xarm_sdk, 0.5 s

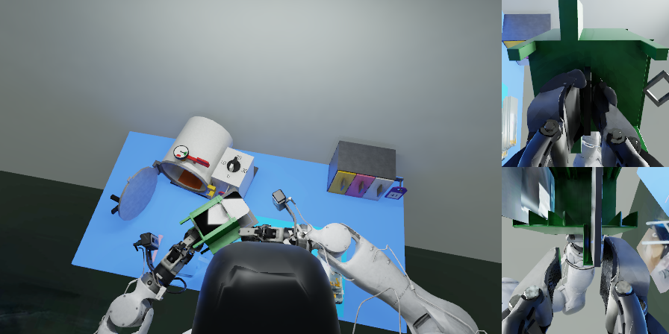R 360 32 253, 9 99 -10, 8 -11 -99, 32. L 350 161 244, 81 -58 12, -8 11 99, 5. Camera 64 4 1167, 48 2 -87, 5 -100 1
right.set_servo_cartesian([359.9, 32.1, 252.7, -95.8, -5.3, -4.4])
right.set_gripper_position(228)
left.set_servo_cartesian([350.0, 161.4, 243.6, 82.8, 2.4, 54.1])
left.set_gripper_position(38)

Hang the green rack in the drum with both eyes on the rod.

right.set_servo_cartesian([389.3, -24.9, 266.1, -107.0, -19.9, -1.8])
right.set_gripper_position(226)
left.set_servo_cartesian([350.0, 161.4, 243.9, 82.7, 2.3, 54.0])
left.set_gripper_position(0)
